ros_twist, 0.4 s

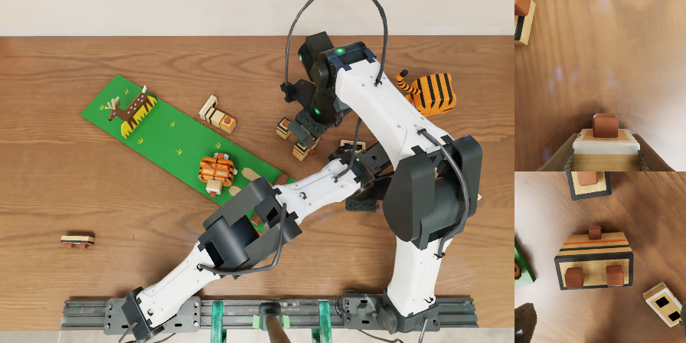R 397 -108 112, 2 1 -100, 68 -73 0, 91. L 254 -247 17, -7 -49 -87, -99 15 0, 31. Camera 65 33 784, 33 -1 -95, -1 -100 0

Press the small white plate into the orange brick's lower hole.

right_twist: {linear: {x: -0.002, y: -0.001, z: -0.029}, angular: {x: 0.00, y: -0.01, z: -0.01}}
right_gripper: {position: 0.092}
left_twist: {linear: {x: -0.001, y: 0.001, z: 0.000}, angular: {x: 0.00, y: 0.01, z: 0.00}}
left_gripper: {position: 0.000}
